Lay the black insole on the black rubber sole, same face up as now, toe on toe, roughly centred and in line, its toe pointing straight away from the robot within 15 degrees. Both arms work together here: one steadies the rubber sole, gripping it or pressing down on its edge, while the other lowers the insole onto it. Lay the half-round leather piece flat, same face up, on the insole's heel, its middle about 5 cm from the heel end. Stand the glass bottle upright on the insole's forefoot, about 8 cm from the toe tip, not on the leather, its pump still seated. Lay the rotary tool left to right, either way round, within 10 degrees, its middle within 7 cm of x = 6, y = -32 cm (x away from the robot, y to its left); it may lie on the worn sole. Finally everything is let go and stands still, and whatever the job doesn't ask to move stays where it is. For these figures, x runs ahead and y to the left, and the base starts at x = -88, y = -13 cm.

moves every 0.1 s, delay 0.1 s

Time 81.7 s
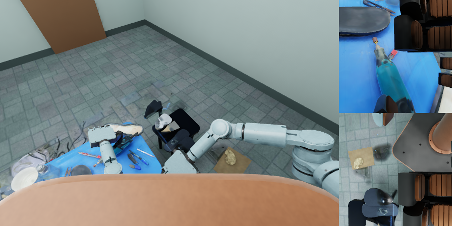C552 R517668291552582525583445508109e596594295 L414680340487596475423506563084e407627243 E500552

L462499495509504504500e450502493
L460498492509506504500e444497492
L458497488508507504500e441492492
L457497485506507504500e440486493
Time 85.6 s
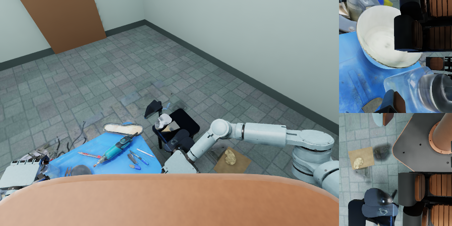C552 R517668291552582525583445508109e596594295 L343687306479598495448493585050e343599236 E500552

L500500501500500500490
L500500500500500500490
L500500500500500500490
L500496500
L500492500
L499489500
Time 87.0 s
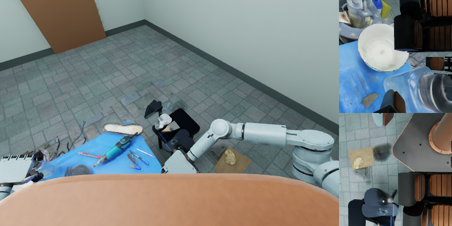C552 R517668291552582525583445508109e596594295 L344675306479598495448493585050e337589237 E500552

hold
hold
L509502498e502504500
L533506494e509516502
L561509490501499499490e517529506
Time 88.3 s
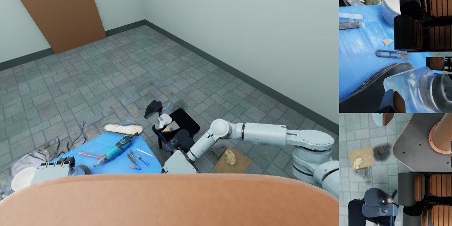C552 R517668291552582525583445508109e596594295 L385676299479598495448493585050e351607243 E500552

hold
L500506501e502502500
L499516502e507507499
L499518501e508508498
L500509500e504504499
hold
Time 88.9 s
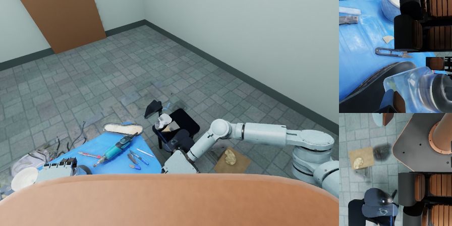C552 R517668291552582525583445508109e596594295 L384681300479598495448493585050e353609243 E500552

hold
hold
hold
L500500500500501500540
L500500500500501500540
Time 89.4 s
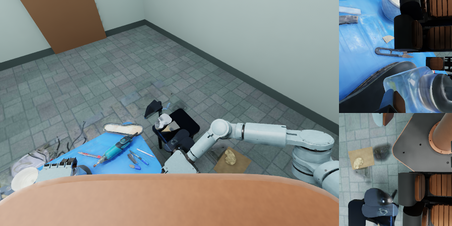C552 R517668291552582525583445508109e596594295 L384681300479598495448493585057e353609243 E500552

L499500500500500501530
L500501500500500500514
L501501500500500500506
hold
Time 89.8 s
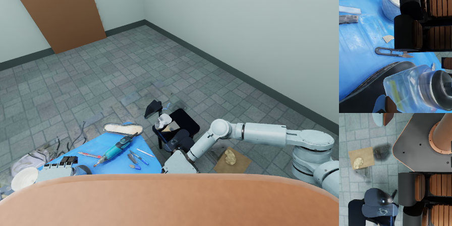C552 R517668291552582525583445508109e596594295 L384681300479598495448493585088e353609243 E500552

hold
hold
L500494500
L500488500
L500487500
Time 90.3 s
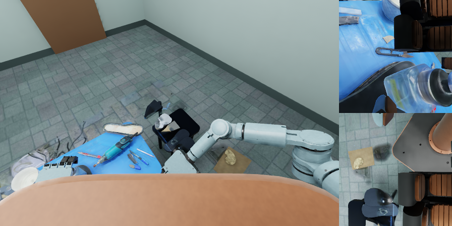C552 R517668291552582525583445508109e596594295 L385679299479598495448493585088e352608243 E500552

L500487501
L500487500
L500487500
L500486500
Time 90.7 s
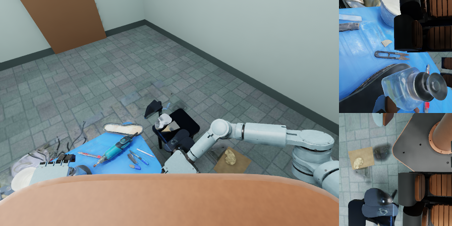C552 R517668291552582525583445508109e596594295 L385673299479598495448493585088e349605244 E500552

L500487500
L500488500
L500487501
L500487501
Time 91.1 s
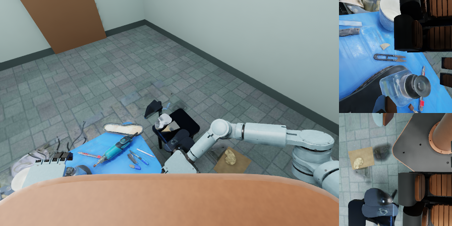C552 R517668291552582525583445508109e596594295 L384667299479598495448493585088e347603244 E500552

L500487500
L500487500
L500487500
L500486500
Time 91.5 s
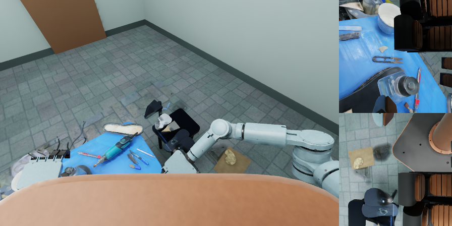C552 R517668291552582525583445508109e596594295 L384661299479598495448493585088e345600245 E500552

L500486500
L500493500
hold
hold
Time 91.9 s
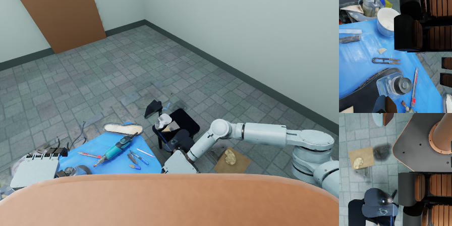C552 R517668291552582525583445508109e596594295 L385658299479598495448493585088e344599246 E500552

hold
hold
hold
hold
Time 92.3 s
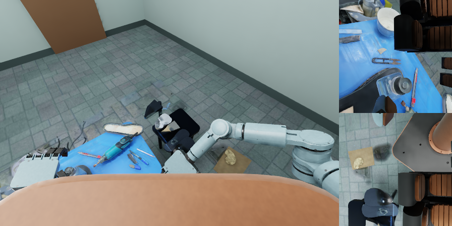C552 R517668291552582525583445508109e596594295 L384658299479598495448493585088e344599246 E500552

hold
hold
hold
hold
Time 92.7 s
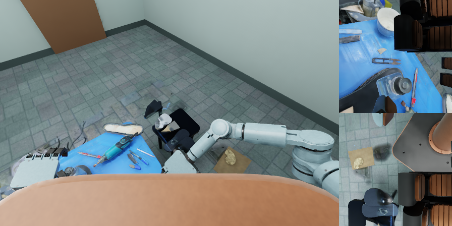C552 R517668291552582525583445508109e596594295 L384658299479598495448493585088e344599246 E500552

hold
hold
hold
hold
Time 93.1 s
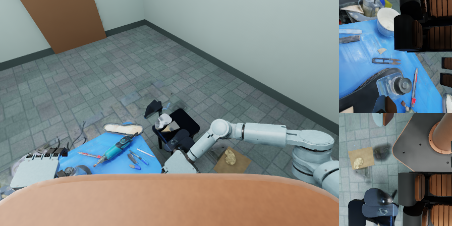C552 R517668291552582525583445508109e596594295 L384658299479598495448493585088e344599246 E500552

done
